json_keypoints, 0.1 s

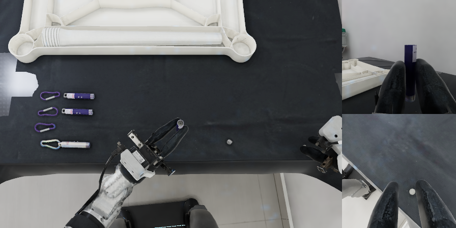R 230 -338 48, 47 36 -81, 60 -80 0, 18. L 277 -50 134, 55 -76 35, -81 -59 1, 12. Camera 149 -8 719, 26 -5 -96, -11 -99 3
{"right": {"points": [173.6, -380.3, 145.0, 218.4, -322.5, 48.0, 241.2, -352.7, 47.9]}, "left": {"points": [210.8, 41.4, 92.7, 264.3, -58.8, 134.5, 289.8, -40.3, 134.2]}}

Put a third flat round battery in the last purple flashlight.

{"right": {"points": [165.8, -390.8, 138.5, 210.1, -334.6, 40.2, 232.7, -366.3, 40.0]}, "left": {"points": [210.9, 41.5, 92.8, 269.1, -55.3, 134.7, 285.3, -43.5, 134.5]}}
